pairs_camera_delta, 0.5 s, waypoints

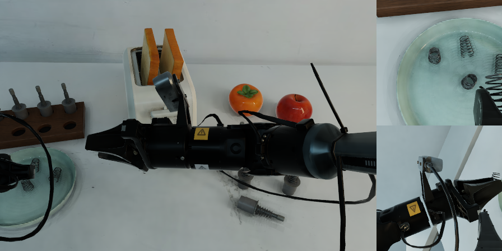R -122 28 443, -98 0 22, 20 35 91, 29. L -296 74 507, -7 11 99, 100 -4 7, 18. Camera 507, 2 -73 -68

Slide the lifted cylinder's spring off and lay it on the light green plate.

R: position x=+27 y=+3 z=-16 rotation rx=+4.4 ry=-0.7 rz=-1.2 grip=+1 | L: position x=-47 y=+18 z=+34 rotation rx=-9.8 ry=-4.5 rz=-6.3 grip=-14
